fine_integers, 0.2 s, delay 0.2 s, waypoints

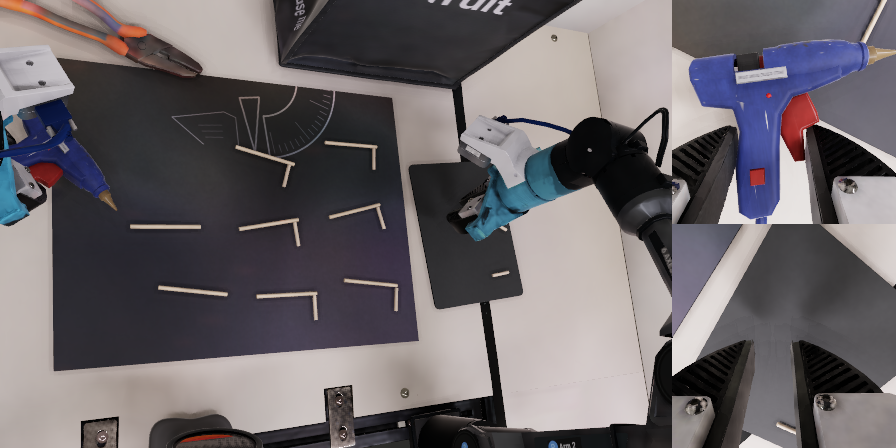R 303 -340 48, -5 1 -100, 65 -76 -4, 24. L 340 211 61, -1 -39 -92, -89 -42 19, 45. Camera 153 195 720, 17 -44 -88, -9 -90 43
30349,-34002,4792,-29248,-10761,637,2373,33953,21101,6088,23737,-14381,2834,4481

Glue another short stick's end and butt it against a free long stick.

29684,-39195,5111,-27888,-14232,417,2404,33895,21118,6001,23737,-14380,2835,0
